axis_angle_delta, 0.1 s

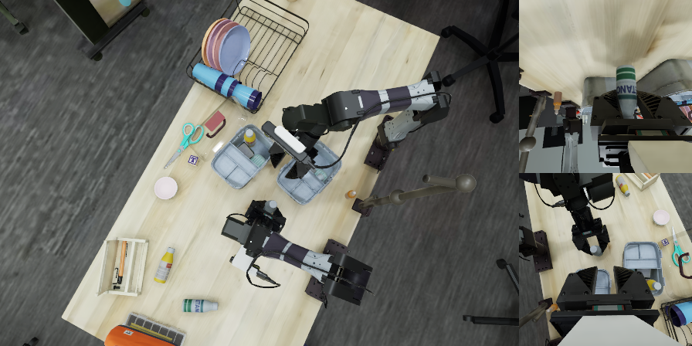R 275 57 261, 18 67 -72, 97 -26 0, 36. L 263 156 86, 7 -55 -83, 99 -5 11, 39. Camera 239 257 1244, 9 -16 -98, -90 -45 -1

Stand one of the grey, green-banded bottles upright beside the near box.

right position: 0.0 0.0 0.0; rotation: 0.66 0.42 0.63 0.1; gripper: 3.5
left position: -1.3 -2.3 -0.3; rotation: -0.69 0.68 0.26 9.8; gripper: 0.0
